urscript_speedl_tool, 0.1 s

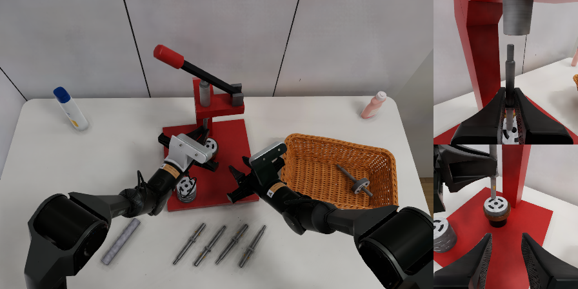R 61 806 368, -54 46 71, 80 1 60, 36. L -32 764 441, 51 14 85, 86 0 -51, 10. Camera 927, 0 88 47, 100 0 0

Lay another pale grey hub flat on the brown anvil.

speedl(in_tool([0.003, 0.000, -0.001, -0.01, 0.02, -0.01]), a=5) # right
rq_move(166) # right
speedl(in_tool([-0.002, 0.020, 0.000, 0.00, 0.00, 0.00]), a=5) # left
rq_move(255) # left
